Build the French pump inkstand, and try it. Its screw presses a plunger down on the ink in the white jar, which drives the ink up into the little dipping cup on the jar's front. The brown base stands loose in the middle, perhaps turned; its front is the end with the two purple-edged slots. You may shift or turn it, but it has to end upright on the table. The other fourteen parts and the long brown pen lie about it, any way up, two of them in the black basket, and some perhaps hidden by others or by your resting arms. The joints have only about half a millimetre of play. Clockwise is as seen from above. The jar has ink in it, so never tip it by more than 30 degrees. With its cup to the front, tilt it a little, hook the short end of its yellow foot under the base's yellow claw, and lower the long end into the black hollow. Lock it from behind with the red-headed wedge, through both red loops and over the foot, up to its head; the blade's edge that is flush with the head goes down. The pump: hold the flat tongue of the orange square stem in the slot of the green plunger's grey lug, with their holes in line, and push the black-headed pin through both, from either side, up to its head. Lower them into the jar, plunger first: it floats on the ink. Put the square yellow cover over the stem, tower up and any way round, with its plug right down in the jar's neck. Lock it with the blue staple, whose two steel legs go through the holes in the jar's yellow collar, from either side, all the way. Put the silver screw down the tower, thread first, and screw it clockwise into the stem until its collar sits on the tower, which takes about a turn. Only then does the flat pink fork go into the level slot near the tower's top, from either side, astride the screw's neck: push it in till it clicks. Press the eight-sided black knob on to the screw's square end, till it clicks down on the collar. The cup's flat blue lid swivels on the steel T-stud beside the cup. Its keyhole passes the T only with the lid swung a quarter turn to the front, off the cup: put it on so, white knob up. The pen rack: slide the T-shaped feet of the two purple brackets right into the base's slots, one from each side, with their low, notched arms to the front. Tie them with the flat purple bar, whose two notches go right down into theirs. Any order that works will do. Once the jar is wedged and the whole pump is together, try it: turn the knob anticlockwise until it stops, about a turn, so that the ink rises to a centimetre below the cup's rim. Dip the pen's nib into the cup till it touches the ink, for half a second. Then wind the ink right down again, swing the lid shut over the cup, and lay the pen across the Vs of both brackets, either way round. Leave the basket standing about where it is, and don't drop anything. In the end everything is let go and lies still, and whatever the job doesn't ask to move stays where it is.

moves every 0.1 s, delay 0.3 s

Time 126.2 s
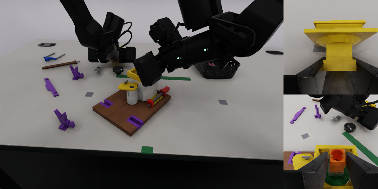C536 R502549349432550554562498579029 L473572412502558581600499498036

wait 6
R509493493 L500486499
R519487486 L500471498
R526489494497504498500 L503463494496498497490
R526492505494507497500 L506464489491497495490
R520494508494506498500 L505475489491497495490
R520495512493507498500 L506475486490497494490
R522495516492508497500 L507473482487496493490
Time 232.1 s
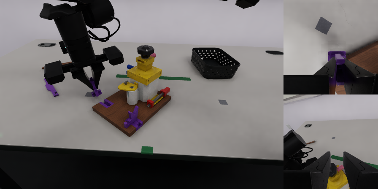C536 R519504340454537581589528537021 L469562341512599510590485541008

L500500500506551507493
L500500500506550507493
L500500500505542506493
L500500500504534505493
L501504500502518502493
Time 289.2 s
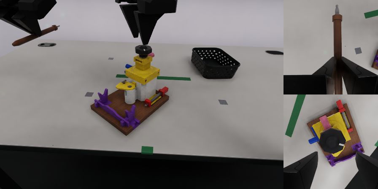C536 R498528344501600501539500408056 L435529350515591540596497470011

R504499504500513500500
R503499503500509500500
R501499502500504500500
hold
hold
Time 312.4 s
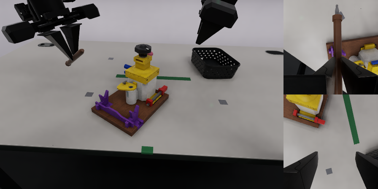C536 R536528351480596519527487595056 L459538339521598502564485576011

R479499498499480495500 L467500507515493512491
R479499498499480494500 L467499507515493512491
R479499498499480494500 L467499507515493512491
R479500498500480495500 L468499506515493511491
R478499498500480495500 L482499504509496506491
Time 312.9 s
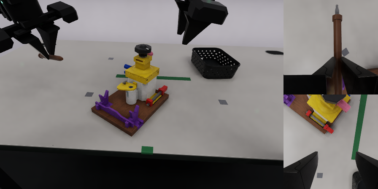C536 R525528350483598510491488599056 L443539342498596528559478578011

R479500498499481494500 L495498501503499502491
R479499499499481494500 L501498500
R480499498499480495500
R481499498500481495500 L500498501
R484499498500484496500 L501498501
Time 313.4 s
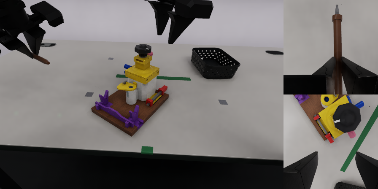C536 R515528350489599505461492591056 L433539344484589542556473578011

R487500499500488496500
R493500500500494498500
R494500500500495498500
R493500500500494498500
R493499499500493498500
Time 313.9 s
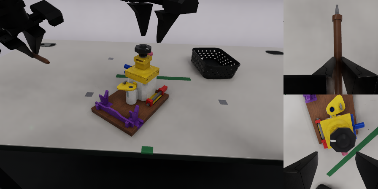C536 R506528349496600501435497576056 L433539344484589542557473578011

R494499499500494499500
R495500500499495498500
R495500500499495498500
R495500500500495499500
R497500499501485499500
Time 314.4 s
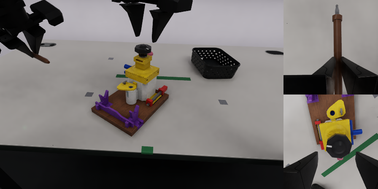C536 R502528349498600500428499569056 L433539344485589542557473578011

R499500500501476499500
R500500500501463499500
R500500500501455499500
R500500500501451499500
R500500500501452499500
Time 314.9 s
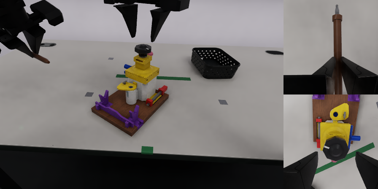C536 R501528349501600500412501548056 L433539344485589542557473578011

R501500500501452499500
R500500500501452499500
R500500501501460499500
R500500500501467499500
R500500500500483500500
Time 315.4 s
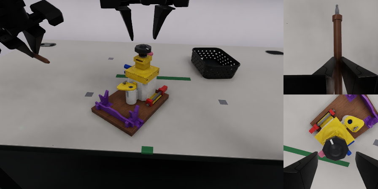C536 R500528349501600500405501467056 L433539344485589542557473578011

R500500500500494500500
hold
hold
hold
R500506500500502500500
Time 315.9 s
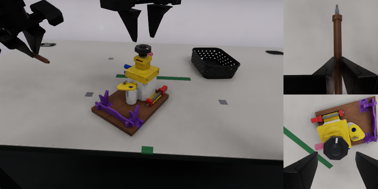C536 R500528348501600500424501435056 L433539344485589542557473578011

R500511500500503500500
R500513500500504500500
R500510501500504501500
R500507501
R500504501
R500503501
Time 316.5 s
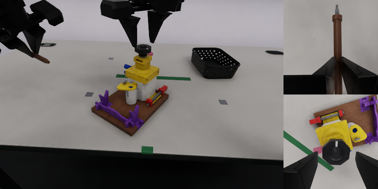C536 R500532348501600500422501438056 L433539344485589542557473578011

R500504500
R500506499
R500506500
R500505500
R500502501
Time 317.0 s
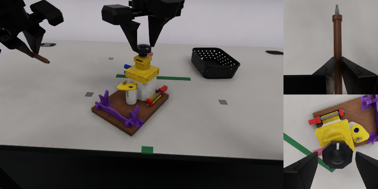C536 R500535349501600500421501439056 L433539344485589542557473578011

hold
R500499500500500500475
R500500500500500500475
R500501500500500500483
R500500500500500500490
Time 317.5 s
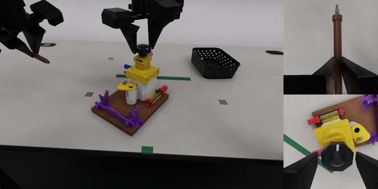C536 R500536349501600501421501439052 L433539344485589542557473578011

R501500500499500499490
R500500500500501500490
hold
hold
hold
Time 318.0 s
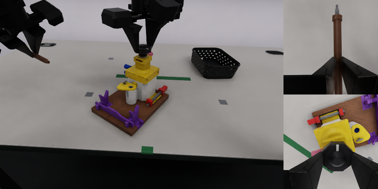C536 R500536349501600500421501439042 L433539344485589542557473578011

hold
R500500500499512500490
R500499500499525500490
R500499501499540501490
R500500500499549501490
R500500500499553501490
